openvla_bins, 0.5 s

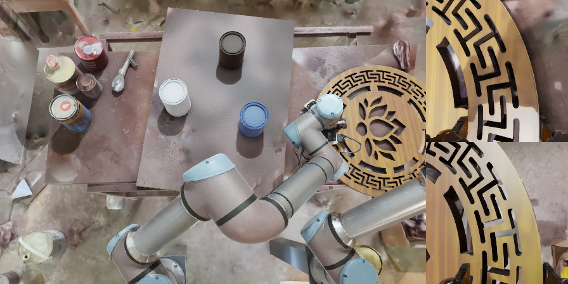R 906 -74 1193, -38 24 89, 92 3 38, 88. L 441 -42 1194, 29 21 93, -96 14 26, 88. Camera 1171, 4 -24 -97

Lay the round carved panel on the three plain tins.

129 122 105 128 128 128 255 128 122 106 128 128 128 254
